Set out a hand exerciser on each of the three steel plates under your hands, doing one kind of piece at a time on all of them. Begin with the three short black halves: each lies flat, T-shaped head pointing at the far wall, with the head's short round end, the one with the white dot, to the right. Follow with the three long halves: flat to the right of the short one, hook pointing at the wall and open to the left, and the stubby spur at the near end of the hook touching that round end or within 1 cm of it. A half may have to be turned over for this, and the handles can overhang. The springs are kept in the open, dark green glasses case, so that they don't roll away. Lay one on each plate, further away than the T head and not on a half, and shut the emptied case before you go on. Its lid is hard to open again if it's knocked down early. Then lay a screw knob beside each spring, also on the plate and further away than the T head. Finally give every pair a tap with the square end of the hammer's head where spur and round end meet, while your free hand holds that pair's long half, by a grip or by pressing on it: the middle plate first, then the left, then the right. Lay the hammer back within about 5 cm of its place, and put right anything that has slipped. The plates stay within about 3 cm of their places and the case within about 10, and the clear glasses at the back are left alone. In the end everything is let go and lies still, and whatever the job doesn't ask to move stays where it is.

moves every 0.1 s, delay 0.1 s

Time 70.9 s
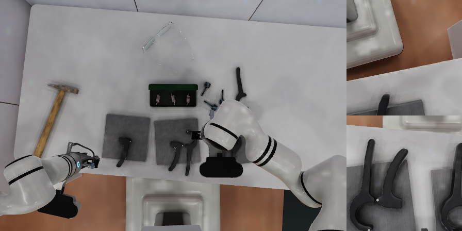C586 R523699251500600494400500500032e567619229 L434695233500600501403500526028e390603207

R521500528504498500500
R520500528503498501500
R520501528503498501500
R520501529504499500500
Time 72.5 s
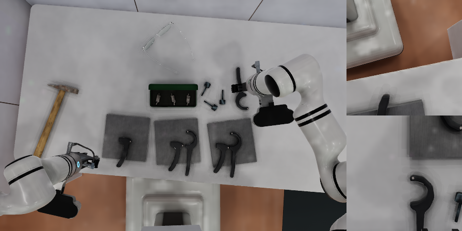C586 R552699290499599511401500487032e575609233 L434695233500600501403500526028e390603207

R505500509
R503500506
R501499505501499500500
R501500505
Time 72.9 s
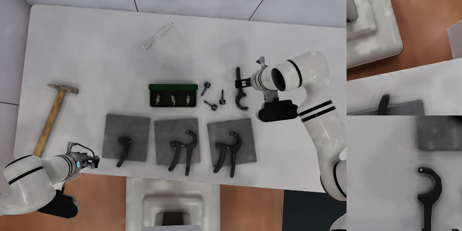C586 R554699292498599512401500486032e575608234 L434695233500600501403500526028e390603207

R503500506
R502499507502499501500
R501499505
R502501502
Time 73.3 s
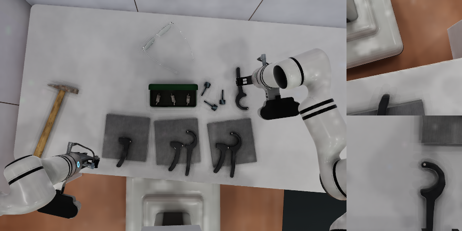C586 R555699294498599514401500485032e574607234 L434695233500600501403500526028e390603207

hold
hold
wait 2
R500506498
R500513496
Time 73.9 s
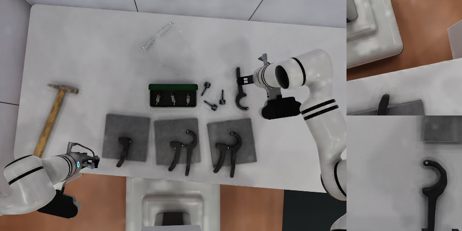C586 R555700295498599514401500485032e574608234 L434695233500600501403500526028e390603207

R500523493
R500530492
R500530493
R499527495
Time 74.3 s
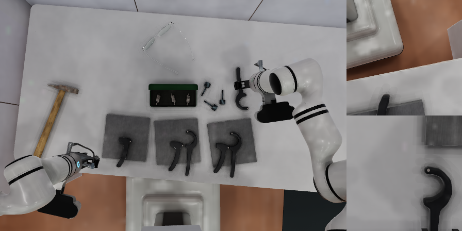C586 R555710292498599514401500486032e572612232 L434695233500600501403500526028e390603207

R499519498
R498513499
R498506502500499500485
R497504501500499500485
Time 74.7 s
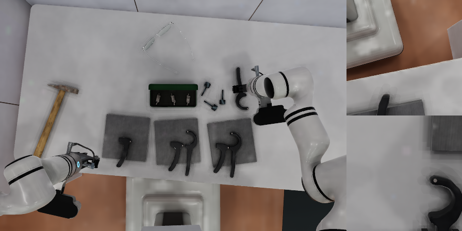C586 R556716291498599514401500485030e569614232 L434695233500600501403500526028e390603207

R497501501500500500472
R498500500500500500480
R499499500500500500483
R499499501500500500483
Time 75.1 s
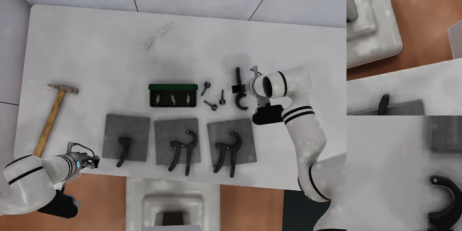C586 R555717292498599514401500485017e568614232 L434695233500600501403500526028e390603207

R501500500500500500483
R500494500
R499489500
R504478499
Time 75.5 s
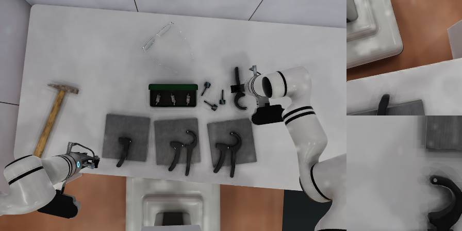C586 R554714292497599514401499485017e570613232 L434695233500600501403500526028e390603207

R505470498
R506472499
R507479499
R504489499
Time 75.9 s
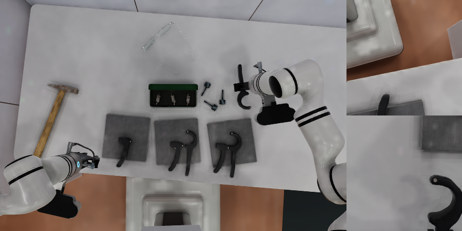C586 R555704291498599514401500485017e576611232 L434695233500600501403500526028e390603207

R502496500
hold
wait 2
R497500495501497500490
R494500491503493499490
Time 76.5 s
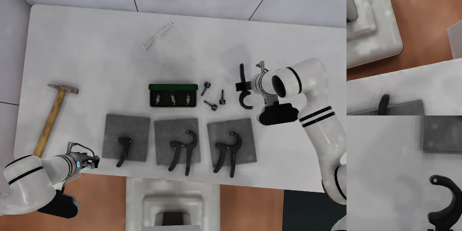C586 R554702291497599515401500483017e578611231 L434695233500600501403500526028e390603207

R490501483504488499490
R487501478506484499490
R485502476506482499490
R485502477506482499490
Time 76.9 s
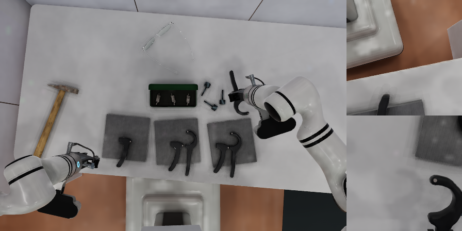C586 R547703283494598521407503462017e585614225 L434695233500600501403500526028e390603207

R483500480507482499490
R482500480507482500490
R482500482506481500490
R483500483505481500490
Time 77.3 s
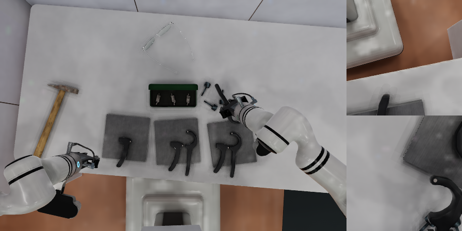C586 R539702274488595527421508439017e590617219 L434695233500600501403500526028e390603207

R481500484506482500490
R481500484506482500490e504507489
R480500485505481500490
R479500486505481500490
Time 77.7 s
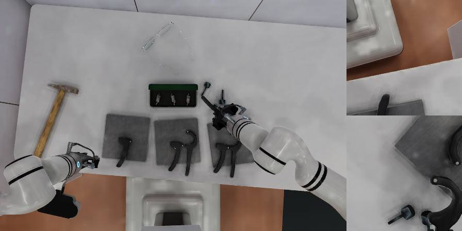C586 R531702268481593531440514421017e592618216 L434695233500600501403500526028e390603207

R478499487505481501490
R479499488505481501490
R480499489505481501490
R479499490505481501490
